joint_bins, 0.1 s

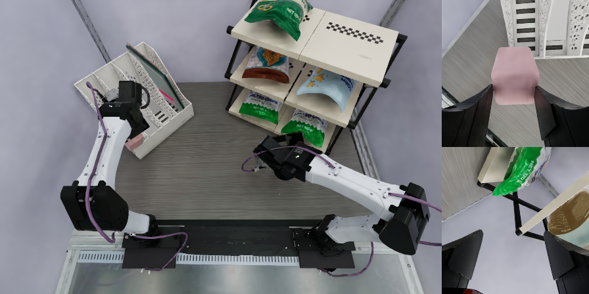R joints 50 76 60 -58 50 -53, 263 -219 216, 70 -34 -63, 72 25 65, 86. L joints 0 83 79 -59 -30 -37, 318 374 216, 39 49 -78, 72 -69 -8, 53. Camera -126 32 914, 49 3 -87, 1 -100 -2

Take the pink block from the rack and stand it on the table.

128 118 125 131 128 129 255 126 131 133 120 135 126 36
